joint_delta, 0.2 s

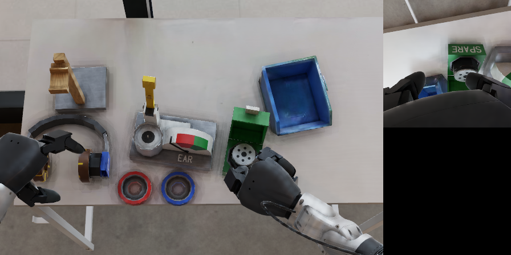R joints -26 -67 60 -13 -75 7 -19, 290 -129 82, 48 -10 -87, 20 98 0, 53, tips -27 54 130, -29 117 127, -56 47 56. L joints -13 75 -24 2 -7 -22 1, 276 192 172, -1 -58 -81, 82 -47 32, 69, tips 15 37 126, 15 118 132, 44 34 51. Camera 39 1 1029, 34 -1 -94, -3 -100 0

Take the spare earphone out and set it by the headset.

R499504501505498499501506t500500500i500499500 L500500500500500500500506t500501500i500499500
